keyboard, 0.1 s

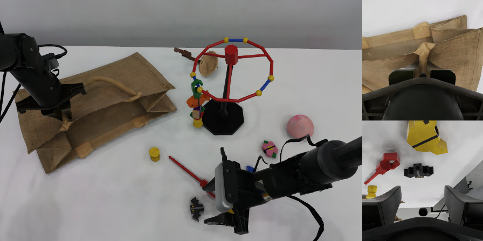R 48 637 195, -72 70 -3, 0 -4 -100, 64. L -289 582 397, 3 100 7, -95 5 -32, 11. Camera 698, -2 84 54, 100 2 0

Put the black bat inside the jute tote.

R> a3 w1 q1 l1 z2 L> x11
